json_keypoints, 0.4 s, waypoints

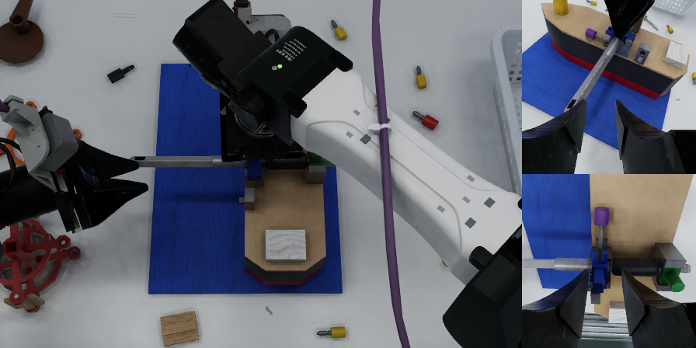R 324 6 135, 35 5 -93, 8 -100 -3, 36. L 286 152 142, 42 -90 -13, -89 -44 13, 29. Camera 4 4 860, 37 0 -93, 2 -100 1
{"right": {"points": [281.3, 0.0, 247.0, 321.5, 34.1, 135.6, 325.9, -21.4, 134.2]}, "left": {"points": [234.8, 259.1, 157.8, 263.9, 140.9, 144.9, 307.2, 162.2, 138.8]}}

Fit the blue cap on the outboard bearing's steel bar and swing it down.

{"right": {"points": [281.5, 0.1, 246.8, 322.2, 34.7, 135.8, 326.6, -21.0, 134.1]}, "left": {"points": [234.8, 259.1, 157.8, 263.7, 140.8, 145.0, 307.5, 162.4, 138.9]}}
